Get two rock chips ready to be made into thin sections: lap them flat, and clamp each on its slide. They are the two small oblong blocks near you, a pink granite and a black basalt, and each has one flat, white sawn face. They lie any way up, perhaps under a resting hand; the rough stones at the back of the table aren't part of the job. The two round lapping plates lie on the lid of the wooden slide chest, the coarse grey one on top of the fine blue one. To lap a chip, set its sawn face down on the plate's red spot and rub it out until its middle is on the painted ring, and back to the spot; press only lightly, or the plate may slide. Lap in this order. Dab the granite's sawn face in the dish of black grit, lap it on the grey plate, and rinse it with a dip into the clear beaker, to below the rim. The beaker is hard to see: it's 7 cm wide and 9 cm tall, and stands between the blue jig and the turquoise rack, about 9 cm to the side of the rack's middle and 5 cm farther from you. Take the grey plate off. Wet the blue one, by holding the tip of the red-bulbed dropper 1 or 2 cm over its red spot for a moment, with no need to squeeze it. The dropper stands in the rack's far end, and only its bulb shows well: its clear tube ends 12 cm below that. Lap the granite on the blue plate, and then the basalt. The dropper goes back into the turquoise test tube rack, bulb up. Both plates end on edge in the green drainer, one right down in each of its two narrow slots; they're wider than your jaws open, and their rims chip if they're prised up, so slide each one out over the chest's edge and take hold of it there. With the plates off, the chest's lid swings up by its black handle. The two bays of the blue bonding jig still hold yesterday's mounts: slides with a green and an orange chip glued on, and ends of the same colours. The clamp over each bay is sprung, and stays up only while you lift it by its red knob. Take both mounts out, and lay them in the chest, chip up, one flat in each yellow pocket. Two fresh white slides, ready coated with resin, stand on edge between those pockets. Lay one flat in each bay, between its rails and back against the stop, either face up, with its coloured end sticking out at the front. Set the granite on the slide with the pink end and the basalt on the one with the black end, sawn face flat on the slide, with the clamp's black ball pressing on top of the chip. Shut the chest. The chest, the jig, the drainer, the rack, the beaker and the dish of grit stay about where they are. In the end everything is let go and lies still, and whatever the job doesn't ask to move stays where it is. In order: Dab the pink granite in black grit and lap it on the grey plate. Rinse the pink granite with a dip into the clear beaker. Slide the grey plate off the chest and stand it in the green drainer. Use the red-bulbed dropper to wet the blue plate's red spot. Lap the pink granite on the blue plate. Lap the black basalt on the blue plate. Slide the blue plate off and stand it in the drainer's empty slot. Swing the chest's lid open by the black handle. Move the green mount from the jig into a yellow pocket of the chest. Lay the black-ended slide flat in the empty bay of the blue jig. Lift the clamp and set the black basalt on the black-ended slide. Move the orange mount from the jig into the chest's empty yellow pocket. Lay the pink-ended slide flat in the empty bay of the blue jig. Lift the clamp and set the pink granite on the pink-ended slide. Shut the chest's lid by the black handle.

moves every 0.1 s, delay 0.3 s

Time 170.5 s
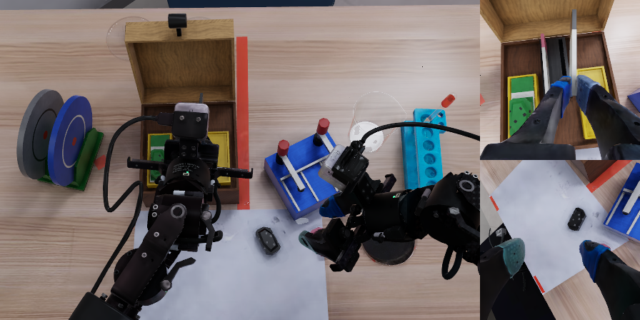C568 R526686301433574510552536578050e594632255 L489693335507557582599506488004e457662247

L513503477521527509498
L512506477520528509498
Re498505498 L512507478520528509498
Re498505497 L512507480521527509498e493497509
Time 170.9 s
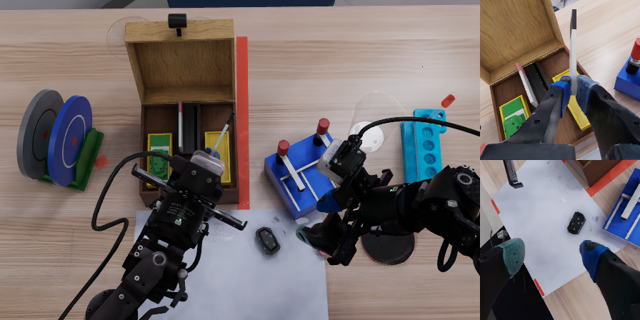C568 R525686301433574510551536578050e594633256 L495690328535531588586526457004e447659240

L512505482522527509498e498499514
L511507482521527509498
L512507482522527508498
L511507483523526508498
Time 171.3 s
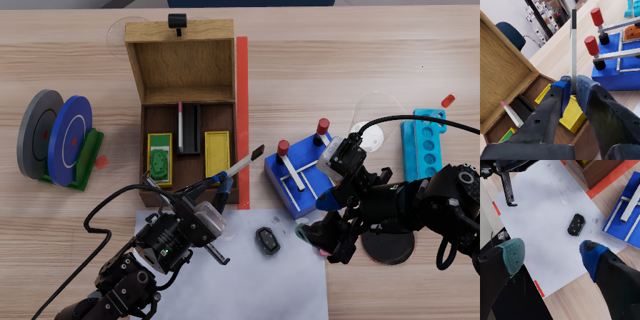C568 R525685302432573510551537578050e593634255 L501691319565511575561551439004e442657242

L511507485520524507498
L511506486518522507498
L508505490514516506498
L506504492511512504498
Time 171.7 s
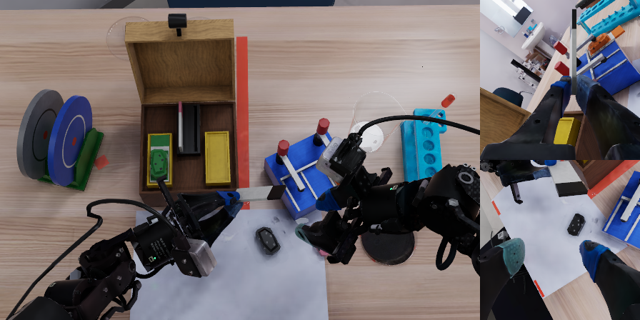C568 R525685302433573510551536578050e593634255 L506694311588500547531575442004e444657250

L503502495506507502498
L501501498502503501498
hold
L501501498
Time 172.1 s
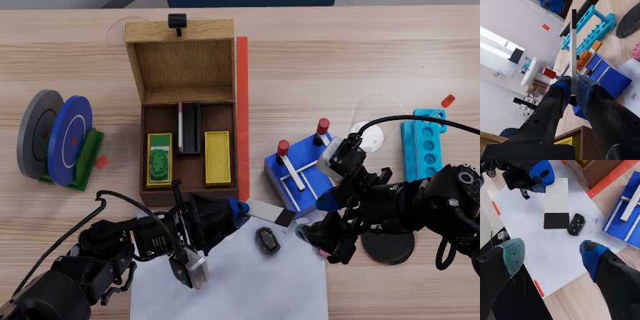C568 R525685302433573510551536578050e593635255 L509695308596500528514586451004e447657257

L501501498
L501501498
hold
hold
hold
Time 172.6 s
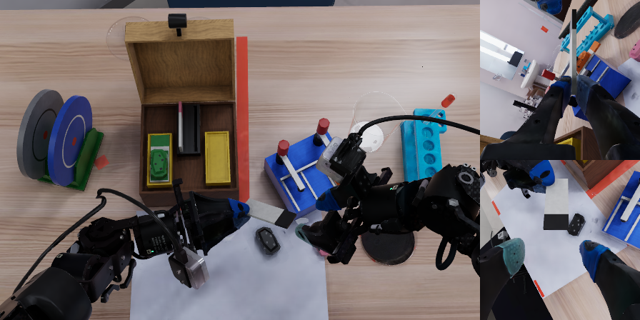C568 R525685302433573510551536578050e593635255 L509695307596500526513587452004e447657258

hold
R493508501500500499495
R487515502501500499495
R486515501500500500494
R490513500500500500494
R492511501500501500494
